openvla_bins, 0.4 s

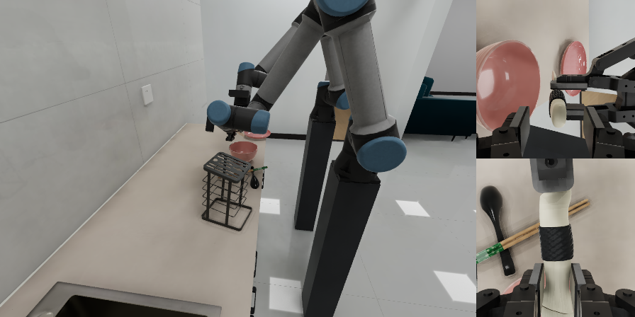R 2 -143 1063, -13 99 -1, -96 -12 25, 19. L -16 -133 984, 16 4 99, 13 -99 2, 40. Camera 952, 0 -88 -48

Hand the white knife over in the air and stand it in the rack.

128 128 128 128 128 128 19 131 128 148 128 128 128 115
